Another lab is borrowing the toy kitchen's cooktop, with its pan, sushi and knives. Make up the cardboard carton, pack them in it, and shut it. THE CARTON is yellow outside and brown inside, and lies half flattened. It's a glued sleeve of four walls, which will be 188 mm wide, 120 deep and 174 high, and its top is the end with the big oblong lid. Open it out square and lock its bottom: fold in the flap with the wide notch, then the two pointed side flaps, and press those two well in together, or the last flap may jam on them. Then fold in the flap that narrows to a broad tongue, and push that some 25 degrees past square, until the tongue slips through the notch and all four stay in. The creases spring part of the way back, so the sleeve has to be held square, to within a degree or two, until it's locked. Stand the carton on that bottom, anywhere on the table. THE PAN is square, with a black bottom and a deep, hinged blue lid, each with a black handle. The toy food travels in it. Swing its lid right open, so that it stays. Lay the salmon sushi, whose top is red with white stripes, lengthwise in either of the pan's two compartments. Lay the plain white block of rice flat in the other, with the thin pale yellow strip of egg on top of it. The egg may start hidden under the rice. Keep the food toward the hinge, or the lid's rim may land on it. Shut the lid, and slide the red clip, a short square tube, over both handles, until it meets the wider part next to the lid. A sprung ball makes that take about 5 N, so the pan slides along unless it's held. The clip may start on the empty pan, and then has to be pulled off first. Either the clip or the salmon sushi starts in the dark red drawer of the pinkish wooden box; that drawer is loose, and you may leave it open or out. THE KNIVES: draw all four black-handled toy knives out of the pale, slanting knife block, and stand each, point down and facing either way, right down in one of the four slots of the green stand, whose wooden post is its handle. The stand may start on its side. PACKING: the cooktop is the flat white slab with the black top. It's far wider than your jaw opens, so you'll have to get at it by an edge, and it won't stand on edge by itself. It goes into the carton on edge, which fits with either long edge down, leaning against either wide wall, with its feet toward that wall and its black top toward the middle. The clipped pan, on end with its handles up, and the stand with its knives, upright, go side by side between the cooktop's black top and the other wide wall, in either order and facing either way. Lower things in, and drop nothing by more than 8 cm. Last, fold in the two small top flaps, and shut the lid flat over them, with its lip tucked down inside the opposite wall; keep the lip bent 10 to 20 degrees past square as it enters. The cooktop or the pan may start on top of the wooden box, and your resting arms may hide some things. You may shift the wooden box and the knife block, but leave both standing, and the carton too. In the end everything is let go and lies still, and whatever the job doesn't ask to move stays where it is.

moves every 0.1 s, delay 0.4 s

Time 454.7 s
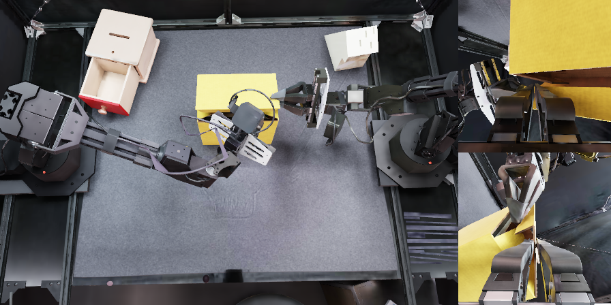C573 R519699343400500498501591458003 L518700337550546573418499557000

R499500497 L501500505
R499502497 L501501506
R499500497 L501500505
R499500498 L501500506
R499501497 L501501505
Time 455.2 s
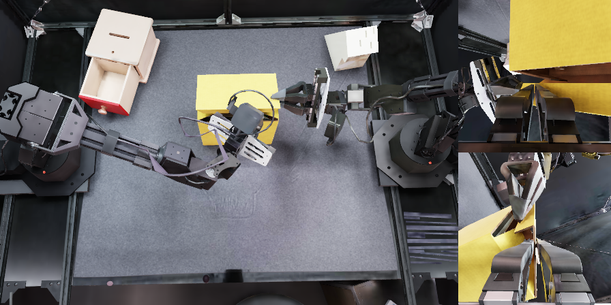C573 R519699343400500497501591458003 L518699337549546574417500555000

R499500498 L501502506
R499500498 L500502505
R499500497 L501500505
R499500497 L500501505
R499501497 L500500505
R499501497 L499502505
R499501498 L499501502
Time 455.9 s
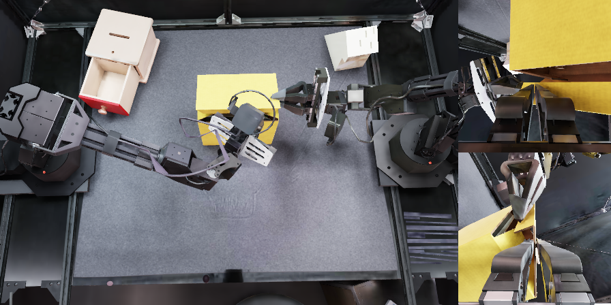C573 R519699343400500497501591458003 L518699337549545575417499555000

R499501497 L499500499
R499500497 L499500497500500500500
R499500497 L499500495
R499501496 L498499495
R499500498 L499500494
R499501497 L498501494
R499500497 L499500494
R499500497 L499499495
R499500497 L499500494
R499501497 L499500495
R499500497 L499500495
R499501497 L500499496
R499500497 L501500495
R499501497 L501501495
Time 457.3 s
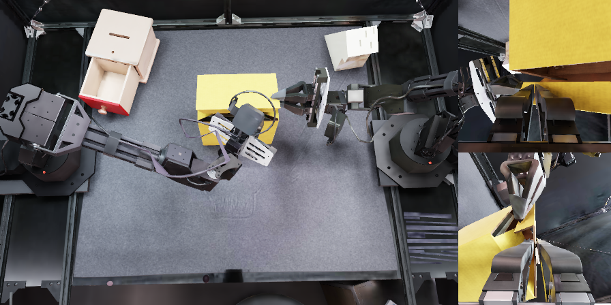C573 R519699343400500497501591458003 L518699337548545575416499554000

R499501497 L500500496
R499500497 L500499496
R499501498 L500500497
R499500498
R499501497
R499500497
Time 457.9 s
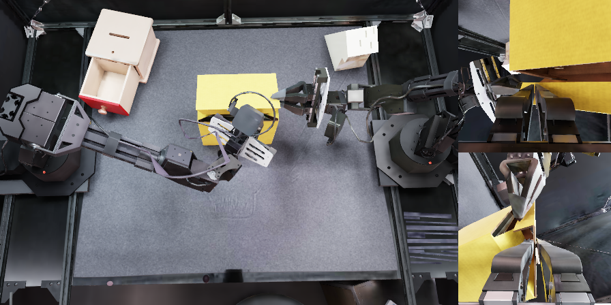C573 R519699343400500497501591458003 L518699336548545575416499554000

R499500497
R499501497
R499500498
R499504496504499500498 L502501502
R499508494509499499498 L502506503
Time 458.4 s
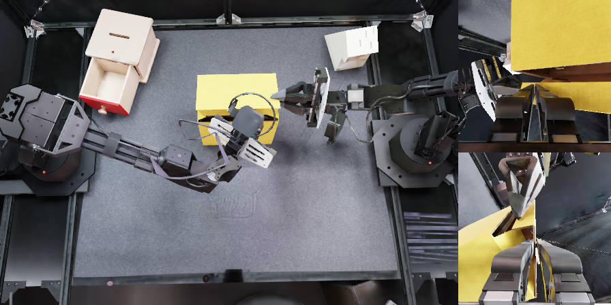C573 R519699343400500497501591459003 L518699336548545575416499555000

R499509493510499499498 L502506504
R500509494508499499498 L501508504
R500508495507499499498 L500509504
R500506495506499500498 L500509505
R501507495505499499499 L499509505
R500506496505499499498 L499510506
R500506496505499499499 L499509506
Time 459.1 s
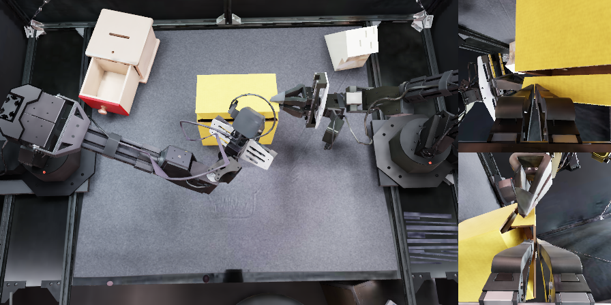C573 R519701342400500497501595469002 L519699335550545574417500556000

R501506496505499499499 L499508506
R500507496505499499499 L499508505
R500507496505500499499 L499508505501498502500
R500507496505499499499 L498509506501498502500
R501508496504499499498 L499508504
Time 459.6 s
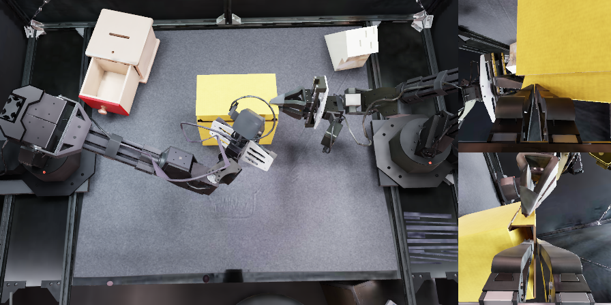C573 R519702341400500496501597477002 L519701334550546574417500556000

R501505497503499499498 L499506505
R501504497 L499505506
R501504497 L499505506
R501503498 L499505507
R501502497 L499503506
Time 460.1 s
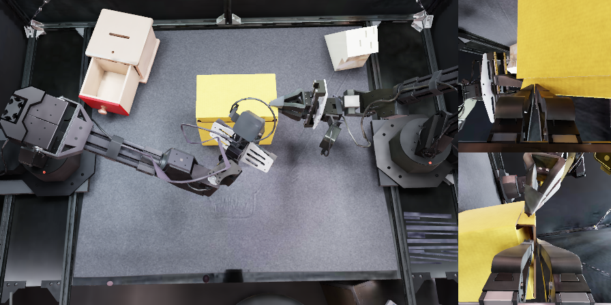C573 R518704341400499496500599483002 L519702334550546574417500556000

R501504497 L499504506
R501503498 L499504506
R501502497 L499503506
R501502497 L499503506
R501503497 L499504505
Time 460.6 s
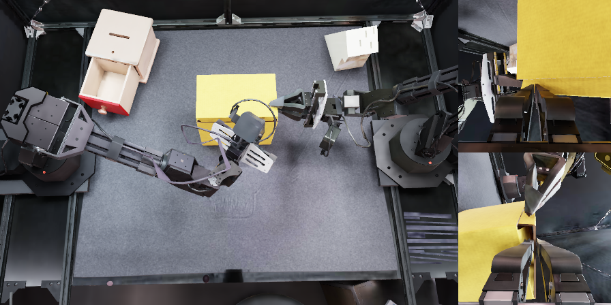C573 R518704341400500496500599484002 L519702334549545574417499556000

R501503498 L499504505
R501503497 L499503506
R501501498 L499502505
R500502498 L499502506
R500502497 L497497499
R501503497 L495492492
R501503498 L491484493
R501503498 L490477495
R500502497 L486476499
R501501498 L481479504
R500502497 L479487508
R501503498 L479492507500503499500
R500502498 L483500501500504499500
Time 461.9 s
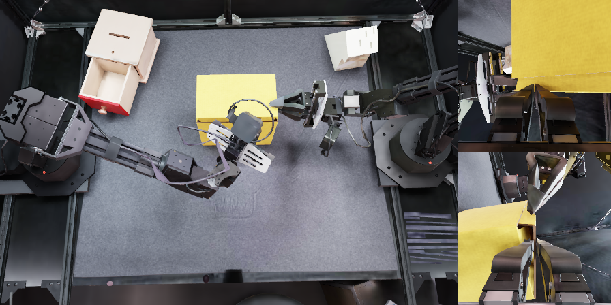C573 R518704341400500496500599484002 L516701334546546576415497553000

R500502497 L485506494499504498500
R501502498500500500514 L491505491500504498500
R500501498500500500509 L496503489499504499500
R500502498500500499506 L498502488499503500500
R500505497 L499502487499503501500
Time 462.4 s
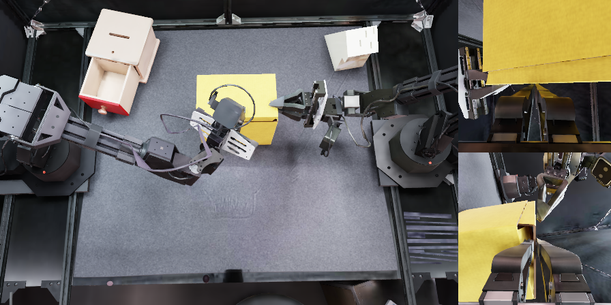C573 R518704341400500496500599484002 L507699340545546577415497552000

R500504497 L500502488499503501500
R501504499 L500502488499503501500
R509504498 L499503488
R518504498 L500501489
R525504500 L501500491
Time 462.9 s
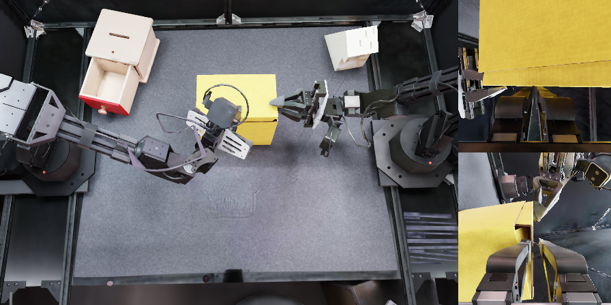C573 R518703341400499496499599485009 L505699341547544576415499553000

R527502506 L501498495
R526500510499503501513 L502501498
R524496510500503502512 L501505499
R523495511500504502519 L501508500
R523495511499504502513 L501511500
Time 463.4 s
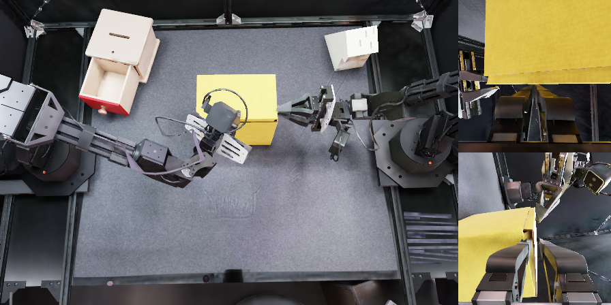C573 R524705337400501492503599485010 L505701338548546575416498554000

R522495510499504502508 L501514499
R523496511499504502500 L501515499
R515496510500504502500 L501512500
R508496510500504501500 L501509500
R502496508500503501500 L500495498500500501514
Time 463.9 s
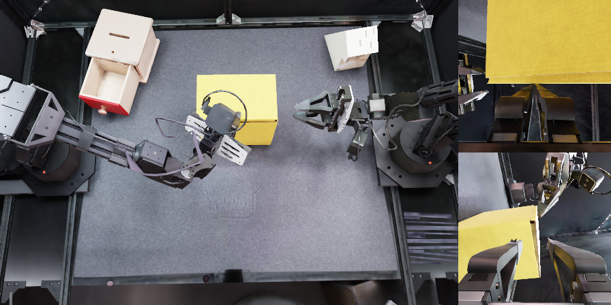C573 R534706337400502492503599485033 L505702338548545575416499555000

R501497509499504501500 L500482496500500501510
R502498510499504501500 L497473490500499500517
R502498510499504501500 L495467484500499498510
R501498508499503501500 L491468477500499497516
R501498506 L489473474500499498511
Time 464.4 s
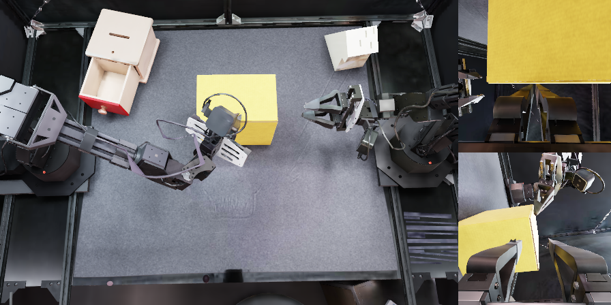C573 R538706338400502491503599485034 L505703337549546575417498555006

R500498503 L493480483500499498506
R500499502 L494482486500499498506
L494483488499498498505
L493483485
L497486489
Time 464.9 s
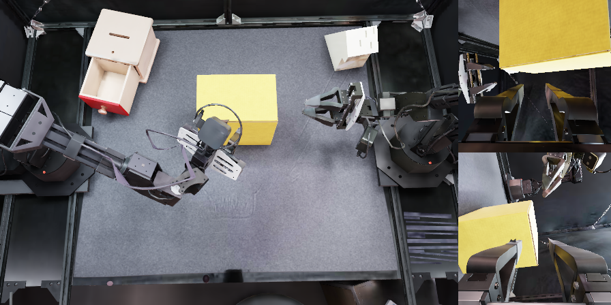C573 R539705340400501494502599484034 L501695327548546574417497556029

L497486493
L498487495
L498487494
L498488494
L498488496
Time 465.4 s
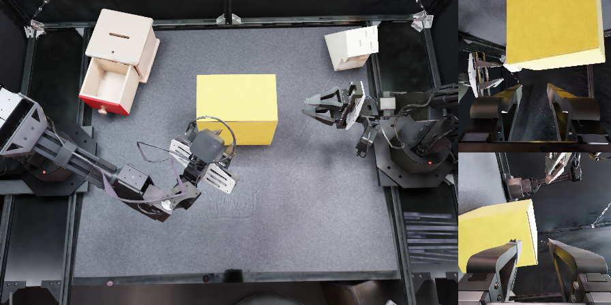C573 R539705340400501495501599484034 L498691320548547574417497556034

L499488496
L499488497
L499490497
L500490499
L502491502
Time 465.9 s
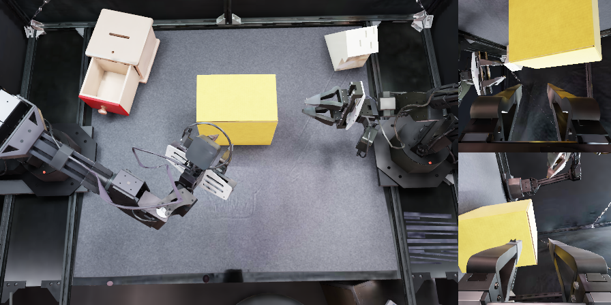C573 R539705340400501495501599484034 L497689317548547574417497555034

L502492503
L502492503
L502492503
L502494503
L501496503
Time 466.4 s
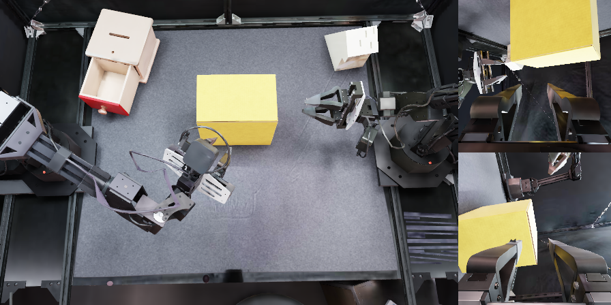C573 R539705340400501495501599484034 L496688315548547574417497555034

L501497502
L501498502
L500500502
hold
hold
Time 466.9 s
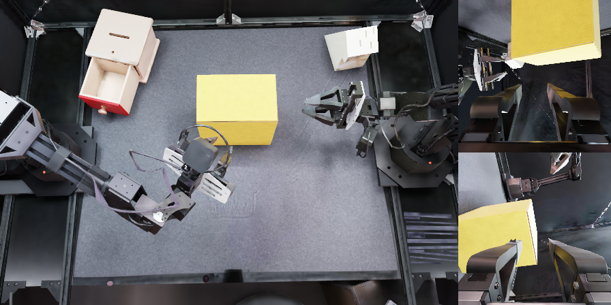C573 R539705340400501495501599484034 L496687315548546574417498555034

hold
hold
hold
hold
hold
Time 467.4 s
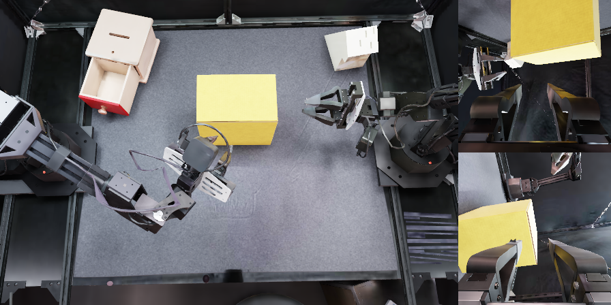C573 R539705340400501495501599484034 L497686315548546575416498555034

hold
hold
hold
hold
hold
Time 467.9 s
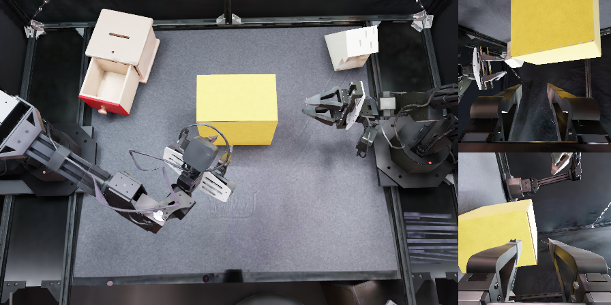C573 R539705340400501495501599484034 L497686315548546575416498555034

hold
hold
hold
hold
hold
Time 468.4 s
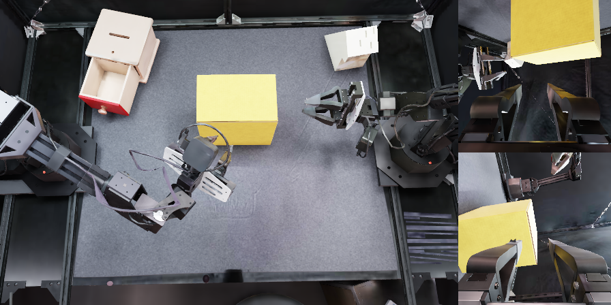C573 R539705340400501495501599484034 L497686315548546575416498555034

done
